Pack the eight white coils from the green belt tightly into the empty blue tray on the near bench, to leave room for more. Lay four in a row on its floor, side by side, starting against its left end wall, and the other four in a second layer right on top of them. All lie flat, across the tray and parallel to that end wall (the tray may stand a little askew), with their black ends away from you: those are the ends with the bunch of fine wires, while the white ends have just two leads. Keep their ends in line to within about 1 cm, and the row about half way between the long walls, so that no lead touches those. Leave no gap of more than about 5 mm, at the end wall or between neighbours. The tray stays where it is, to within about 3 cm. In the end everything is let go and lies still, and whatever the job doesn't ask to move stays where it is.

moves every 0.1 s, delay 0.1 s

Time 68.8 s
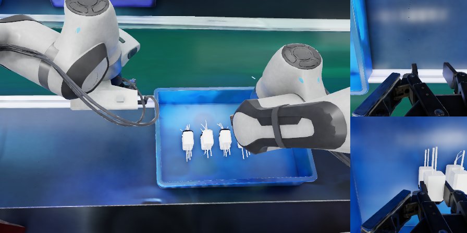C563 R559699339499600500400499492027e581551260 L466684349498600501400498491043e425552260

R502505502 L496497490499502498500
R502499503 L497497491499502498500
R502498503 L497497491499502498500
R503498502 L497498491
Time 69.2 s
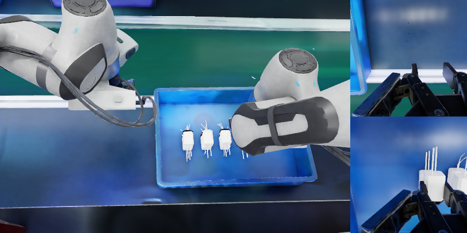C563 R559702338499600499400498492027e581551265 L465684349498600501400498492043e425552260

R503498501 L496497491
R502498501 L496497493
R502498500 L497498496
R501498500 L499499499
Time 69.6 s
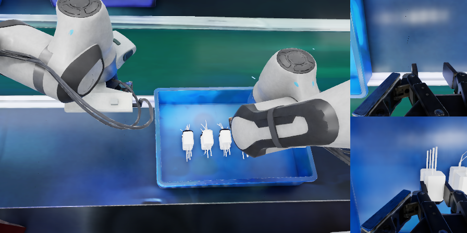C563 R559702339500600499400500493027e581551265 L465683347500600500400500493043e425552258

L500500500
hold
L501501501
L501501501
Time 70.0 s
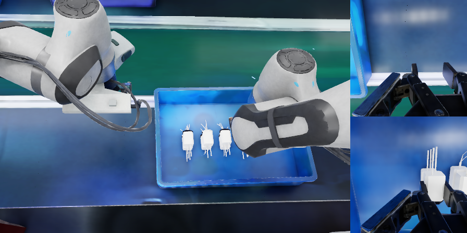C563 R559702339500600500400500493027e581551265 L464683347500600500400500493043e424551256

L501501501
L501501501
L501501501
L501501501
L501501501
R500501498 L501501501
R500501498 L501501501
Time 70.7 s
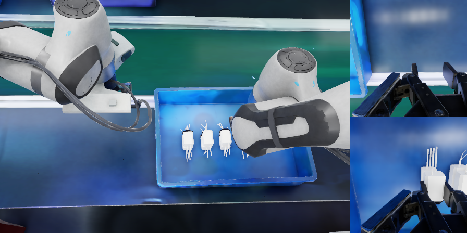C563 R559701339500600500400500493027e581551264 L464683347500600500400500493043e424551256

R500501497 L501501501
R500501497 L501501501
R500501498 L501501501
L501501502
L501501502
L501500502
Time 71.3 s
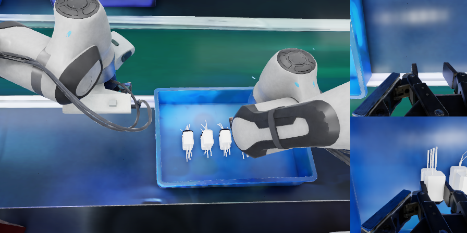C563 R559702339500600500400500493027e581551264 L464683347500600500400500493043e424551257

hold
hold
hold
hold
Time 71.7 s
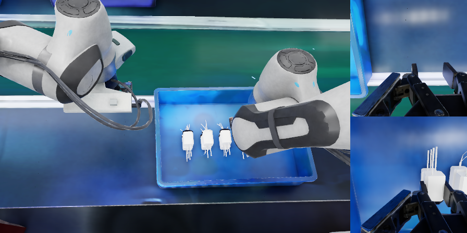C563 R559702339500600500400500493027e581551264 L465683347500600500400500493043e424551257

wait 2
R500507504
R499515507
R499515507
R499515507
R499514506
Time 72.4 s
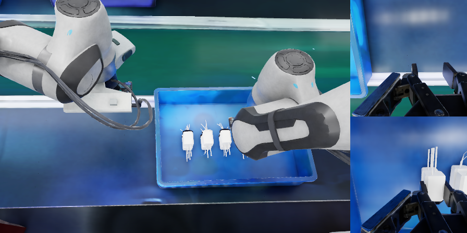C563 R559702339501600501400501493027e581551265 L465683347500600500400500493043e424551257

R499512506
R500510506
R500509506
R500509506
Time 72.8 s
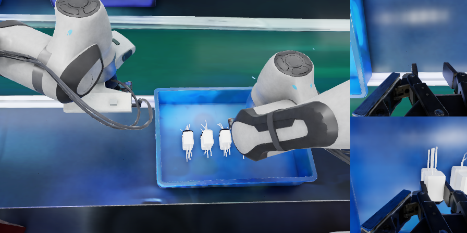C563 R559703339501600501400501493027e581551266 L465683347500600500400500493043e424551257

R499507505
R498505504
R498502502
R499500500500499500515
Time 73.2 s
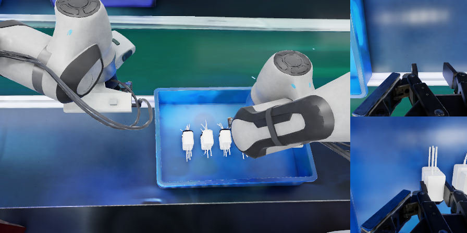C563 R559706341500600500400500494027e580552270 L465683347500600500400500493043e424551257

R500498499500499500515
R501497499501499500515
R501497499501499500510
R502490498
